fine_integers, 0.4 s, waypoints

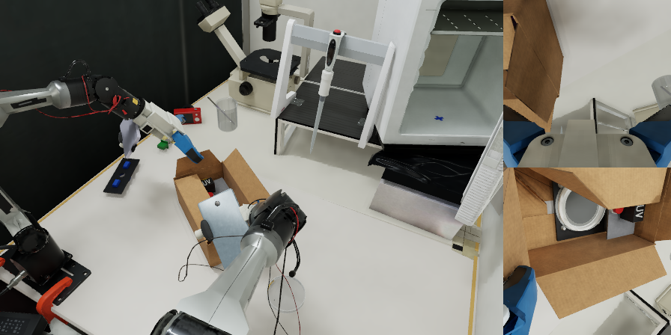R 260 -158 130, 38 42 -82, 44 70 56, 2. L 415 113 150, 46 -36 -81, 64 77 2, 0. Camera -208 -416 820, 63 35 -69, 48 -88 -1
25995,-15757,13047,8168,26591,7875,203,41489,11311,14983,8693,23824,-2551,0

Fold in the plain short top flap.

26010,-15730,13067,8151,26598,7886,0,39949,8070,14149,9384,23998,-2969,0
